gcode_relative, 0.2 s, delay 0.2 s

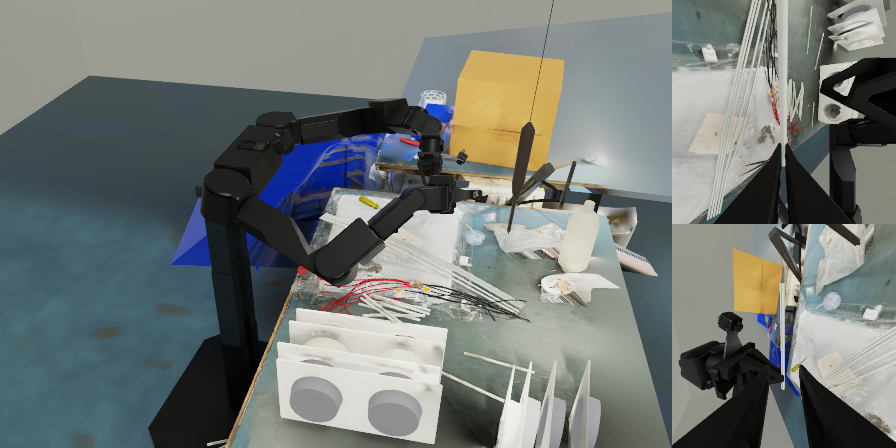R 686 16 284, 9 90 -42, 15 -43 -89, 32. L 627 74 259, 8 -65 -76, -4 -76 65, 4. Base. Camera 788 -1474 1176, -23 79 -56, 96 27 0

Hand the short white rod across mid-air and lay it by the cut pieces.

T1 G91 G1 X0.0 Y0.0 Z0.0 A0.0 B0.0 C0.0 S31.3
T2 G91 G1 X-1.4 Y-1.5 Z0.1 A-0.1 B0.2 C-0.3 S0.0
